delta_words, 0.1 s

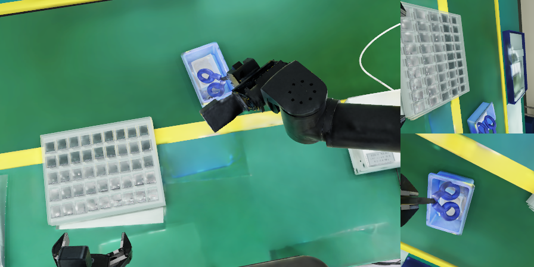R 79 960 418, -23 86 45, -55 -50 67, 10. L -208 954 82, -2 56 83, 100 2 1, 107. Camera 1118, 0 96 29, 100 0 0

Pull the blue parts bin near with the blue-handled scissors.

R left 1 up 22 away 3 tipaway 0 close 10
